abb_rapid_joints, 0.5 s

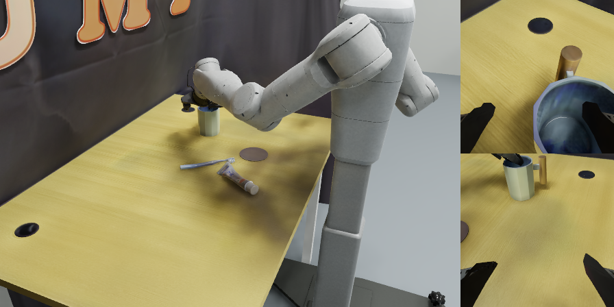R joints -125 -79 152 -121 1 29 82, 250 -393 163, 74 34 -58, 38 -92 -6, 82. L joints 41 -95 -38 -53 -28 45 -9, 578 -187 105, 46 -54 -71, -76 -65 0, 82. Camera -93 1096 696, 34 -81 -48, -92 -39 0
T_ROB_R: MoveAbsJ [-124.9,-79.4,151.9,-120.7,0.6,28.9,82.0], vmax, fine, tool0;
T_ROB_R: g_MoveTo 82.2;
T_ROB_L: MoveAbsJ [40.6,-95.0,-37.6,-53.2,-28.3,45.5,-9.2], vmax, fine, tool0;
T_ROB_L: g_MoveTo 82.2;

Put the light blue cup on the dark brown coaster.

T_ROB_L: MoveAbsJ [41.0,-95.3,-37.2,-51.3,-28.2,43.5,-9.7], vmax, fine, tool0;
T_ROB_L: g_MoveTo 8.4;
